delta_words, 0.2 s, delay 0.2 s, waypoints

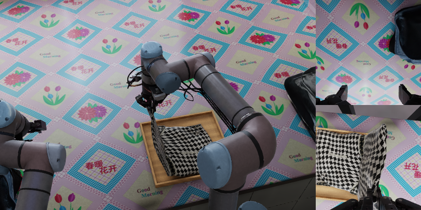R -24 1193 1041, -1 100 0, -94 -1 -35, 10. L -449 1061 817, -9 87 48, -98 1 -21, 88. Camera 1500, 0 75 66, 100 0 0

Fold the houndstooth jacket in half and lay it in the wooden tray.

R right 86 down 31 away 18 tipnear 4 cw 2 tipleft 10 close 10
